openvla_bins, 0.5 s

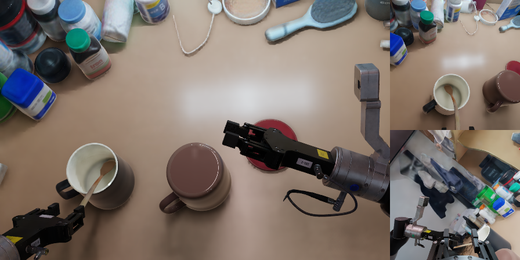R 56 7 707, -95 -31 -2, 9 -34 93, 37. L -193 123 766, 34 -23 91, 94 4 -34, 37. Camera 884, -16 -33 -93

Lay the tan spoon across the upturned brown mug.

128 128 128 128 128 128 138 138 127 158 131 118 137 136
